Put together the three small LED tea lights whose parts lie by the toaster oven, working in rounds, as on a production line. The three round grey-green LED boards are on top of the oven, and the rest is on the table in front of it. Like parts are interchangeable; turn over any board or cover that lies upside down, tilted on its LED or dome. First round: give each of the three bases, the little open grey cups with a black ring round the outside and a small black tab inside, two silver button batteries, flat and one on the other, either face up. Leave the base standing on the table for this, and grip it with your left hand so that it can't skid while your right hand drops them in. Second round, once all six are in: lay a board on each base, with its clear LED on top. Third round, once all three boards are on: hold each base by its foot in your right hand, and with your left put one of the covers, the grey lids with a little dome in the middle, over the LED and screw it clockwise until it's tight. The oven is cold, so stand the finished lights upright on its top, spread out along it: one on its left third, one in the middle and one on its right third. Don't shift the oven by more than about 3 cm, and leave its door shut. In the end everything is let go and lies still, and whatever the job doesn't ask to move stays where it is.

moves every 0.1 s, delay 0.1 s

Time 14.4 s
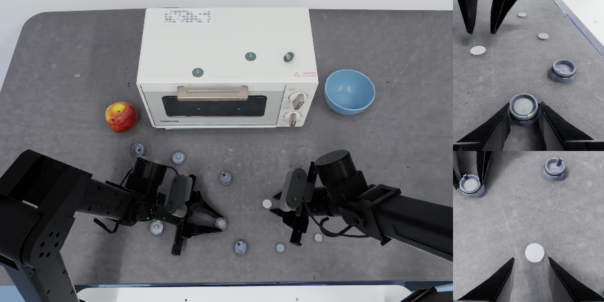C564 R526688313437575522534501594029 L499691304590541487486500401026

R491513506 L498503501
R491510507 L498503500
R494504506 L499503500
R498502504 L499503500
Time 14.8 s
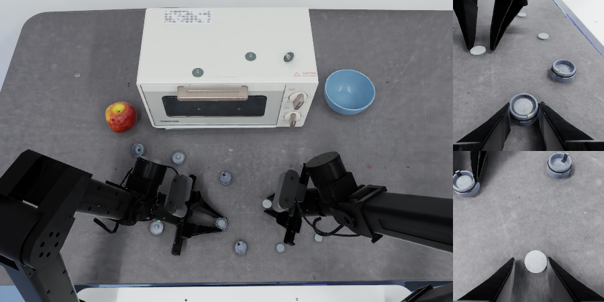C564 R524691314437574521533501594029 L499691304590541487486500401026

R501502501500501499484 L499503501
R501502501500501499484 L499503501
R501502501500501499491 L498503500
L499503500
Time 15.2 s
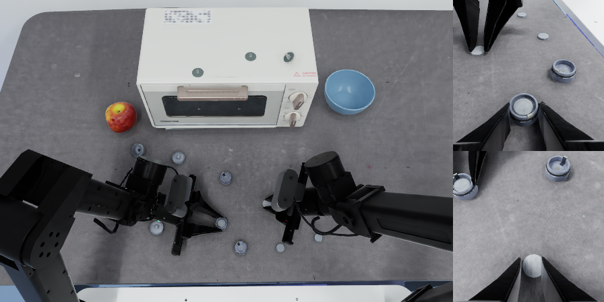C564 R523691315436574522533500594018 L499691304590541487486500401026

L499503500
L499503501
R501501500500501499506 L499503501
L498503500
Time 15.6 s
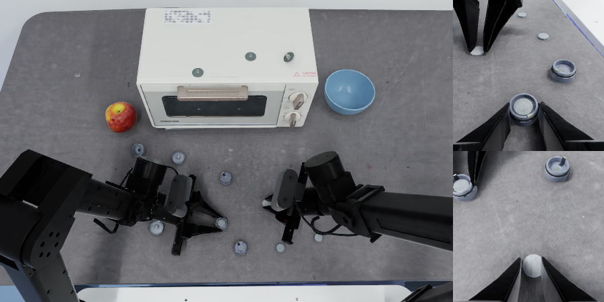C564 R523691315436574522533500594018 L499691304590541487486500401026

R501494500 L498503500
R501486500 L499503500
R499488499 L499503500
R497492500 L499503501
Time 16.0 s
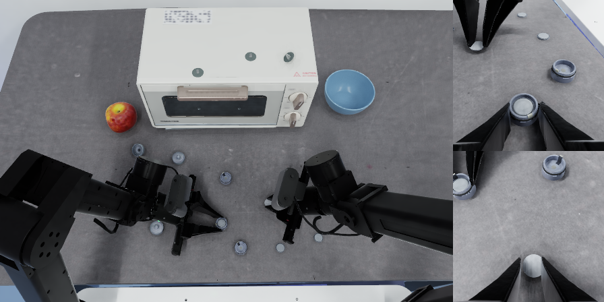C564 R524689315439575523535499594018 L499691304590541487486500401026

R498496499 L499502501
R497496500 L498503500
R497496501 L498503500
R497496501 L499503500
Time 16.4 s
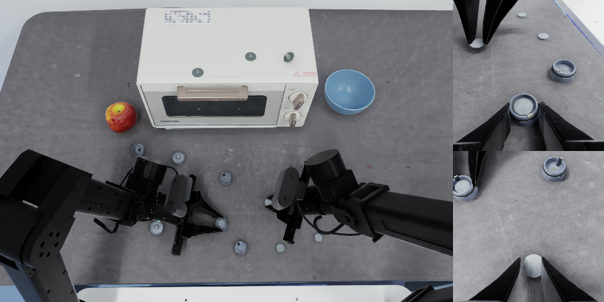C564 R524689315439576523535500594018 L499691304590541487486500401026

R497496501 L499503500
R497496501 L499502501
R498497501 L498503501
R499498500 L498503500
L499503500
